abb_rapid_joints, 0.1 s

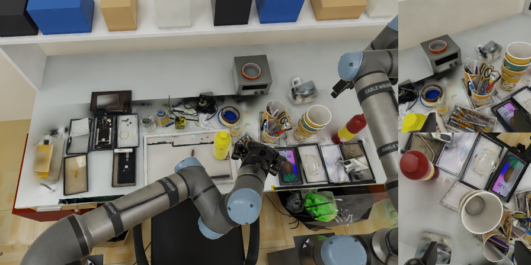R joints -91 -97 -84 -92 99 152, 529 -551 321, -6 16 -99, -44 88 17, 88. L joints -152 -109 -93 -22 118 -21, 337 -215 337, 71 -35 -61, -47 -88 -4, 87. Camera 5 8 1220, 41 -4 -91, -9 -100 0
T_ROB_R: MoveAbsJ [-91.1,-97.3,-83.6,-92.3,99.2,152.1], vmax, fine, tool0;
T_ROB_R: g_MoveTo 87.6;
T_ROB_L: MoveAbsJ [-152.4,-109.4,-92.8,-21.7,117.7,-21.5], vmax, fine, tool0;
T_ROB_L: g_MoveTo 87.1;

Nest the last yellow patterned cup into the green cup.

Stop;
